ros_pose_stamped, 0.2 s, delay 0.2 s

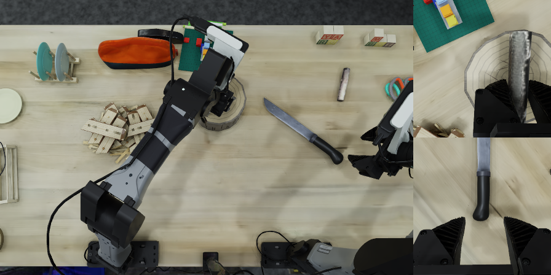R 295 -376 144, 28 38 -88, 80 -60 -1, 55. L 442 -17 124, 37 -24 -90, -53 -85 0, 26. Camera 177 10 870, 19 0 -98, 1 -100 0
right_pose: {position: {x: 0.2945, y: -0.3761, z: 0.1443}, orientation: {x: -0.868, y: -0.432, z: -0.216, w: 0.113}}
right_gripper: {position: 0.0551}
left_pose: {position: {x: 0.4418, y: -0.0167, z: 0.1239}, orientation: {x: 0.937, y: -0.268, z: 0.217, w: 0.064}}
left_gripper: {position: 0.0260}

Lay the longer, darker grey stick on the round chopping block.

right_pose: {position: {x: 0.2946, y: -0.3762, z: 0.1444}, orientation: {x: -0.868, y: -0.432, z: -0.216, w: 0.112}}
right_gripper: {position: 0.0560}
left_pose: {position: {x: 0.4409, y: -0.0207, z: 0.1078}, orientation: {x: 0.936, y: -0.268, z: 0.218, w: 0.066}}
left_gripper: {position: 0.0000}
